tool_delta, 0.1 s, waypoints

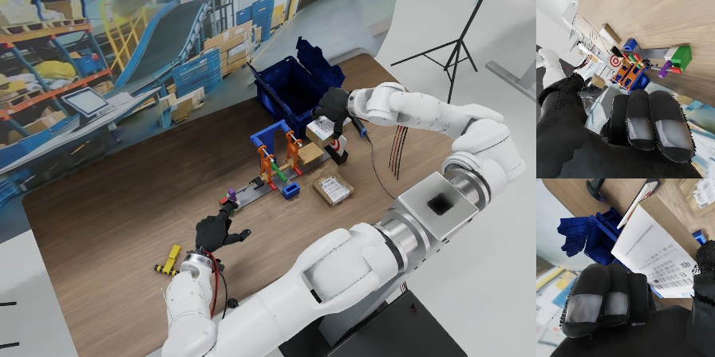R 192 908 771, -6 100 -5, 64 0 -77, 61, tips -35 -95 194, -25 -182 195, -19 -128 102, 4 -122 105, 16 -120 95. L -84 973 461, 84 33 43, -42 -9 90, 67, tips -38 95 196, -37 180 201, -21 118 118, -1 114 120, 10 115 110. Camera 1187, 0 85 53, 100 0 0

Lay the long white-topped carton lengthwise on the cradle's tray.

R520477509500500507492i500500500 L500500500500500500503t501501500i501499500r500500500l500500500
